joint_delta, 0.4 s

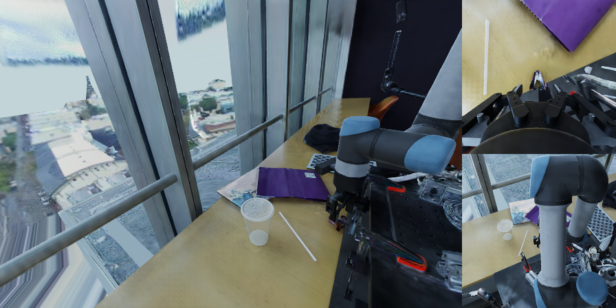R joints -202 -58 140 -172 -90 4, 401 -16 55, 0 0 -100, -44 -90 0, 68. Camera 393 509 481, 58 -71 -40, -79 -60 -10

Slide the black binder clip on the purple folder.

R498548496455500499500
